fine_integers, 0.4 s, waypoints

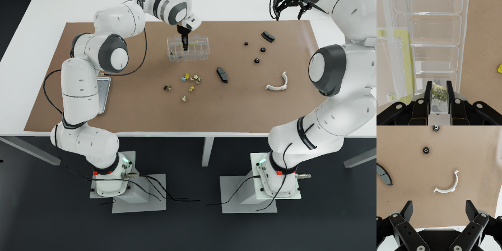R 520 -410 337, -6 -6 -100, -3 -100 6, 87. L 623 43 84, -1 -1 -100, -100 -9 1, 22. Camera -302 3 987, 43 2 -90, 1 -100 -2
51978,-40969,33703,30802,-537,-980,8693,62267,4265,8351,23100,-21110,-31,2220

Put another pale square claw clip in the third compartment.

51977,-40968,33709,30802,-536,-979,8760,62763,4262,8215,23110,-21302,29,29
